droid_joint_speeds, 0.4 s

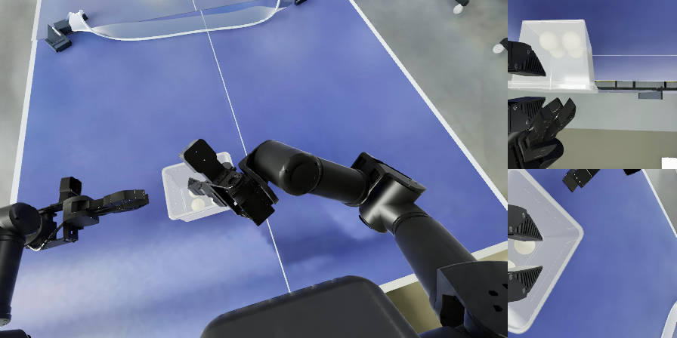R joints -46 -22 50 -119 -106 58 -74, 431 81 160, 57 41 -71, 59 -81 0, 32. L joints -46 54 -43 -61 69 81 -82, 427 243 128, 1 -100 -7, 0 -7 100, 27. Camera 148 12 747, 41 -12 -91, -27 -96 0

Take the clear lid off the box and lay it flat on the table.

[0.10, -0.05, 0.03, -0.03, 0.17, -0.02, 0.13, 0.71, 0.20, -0.07, 0.30, -0.15, 0.38, 0.09, 0.57, 0.75]
